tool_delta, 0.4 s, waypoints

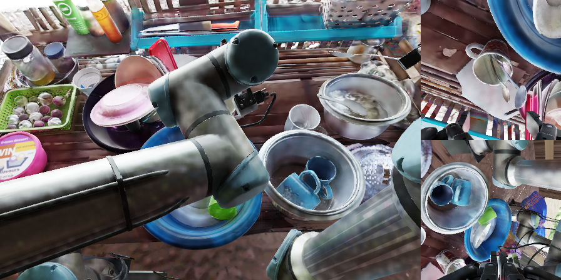R 341 343 333, -73 62 -29, -42 -74 -52, 6. L 8 513 440, -15 81 56, -90 12 -41, 76. Camera 768, -3 89 46, 100 3 0

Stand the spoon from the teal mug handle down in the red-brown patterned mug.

R500500500500500500494 L549376436535545449499
